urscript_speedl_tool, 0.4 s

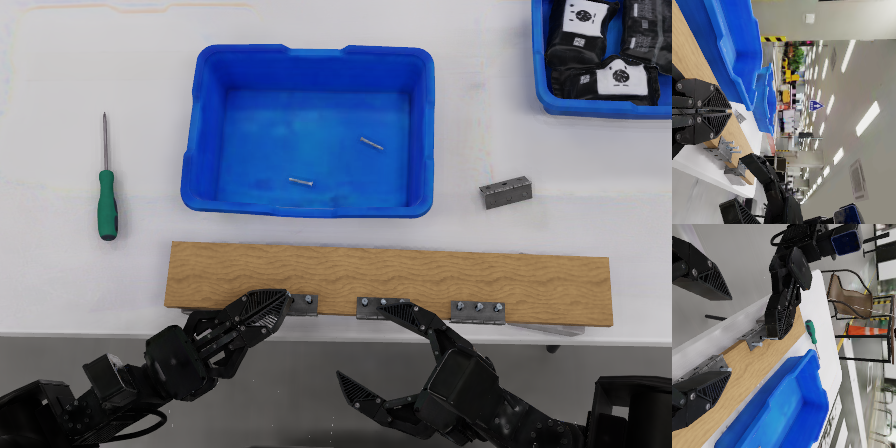R -13 756 93, -73 50 47, 54 0 84, 80. L -108 763 144, 85 -4 53, 53 0 -85, 3. Camera 854, -5 95 30, 100 5 0

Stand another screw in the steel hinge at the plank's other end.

speedl(in_tool([0.000, 0.000, 0.000, 0.00, 0.00, 0.00]), a=5) # right
rq_move(60) # right
speedl(in_tool([-0.004, 0.000, -0.005, 0.00, 0.00, 0.00]), a=5) # left
rq_move(255) # left
